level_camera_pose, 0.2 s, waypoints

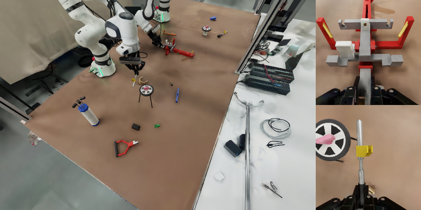R -153 666 723, 1 100 -4, -100 1 9, 13. L 17 834 1279, 63 70 -33, -47 0 -88, 21. Camera 852, -1 82 57, 100 2 0
R462666431501600496400501509013 L504708570563570467453500412021

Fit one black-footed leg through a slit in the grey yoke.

R470665442501600496404500474000 L504708570563571467453500412000
